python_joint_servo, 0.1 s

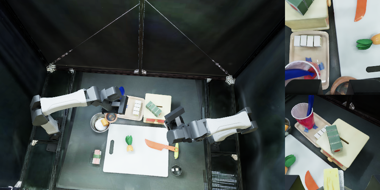R joints 5 77 80 -74 39 63, 12 -189 218, 55 41 -73, 57 -82 -2, 33. L joints 26 95 89 -61 10 26, 104 126 163, -5 -41 -91, -99 15 -2, 8. Camera -266 -26 1324, 38 -1 -93, 3 -100 2
right.servo_j([0.091, 1.339, 1.396, -1.284, 0.686, 1.092])
right.gripper.move(0.033)
left.servo_j([0.455, 1.658, 1.545, -1.073, 0.177, 0.456])
left.gripper.move(0.008)

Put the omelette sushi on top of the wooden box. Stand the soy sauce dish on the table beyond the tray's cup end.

right.servo_j([-0.045, 1.298, 1.445, -1.218, 0.613, 0.866])
right.gripper.move(0.018)
left.servo_j([0.559, 1.602, 1.502, -1.094, 0.281, 0.671])
left.gripper.move(0.000)
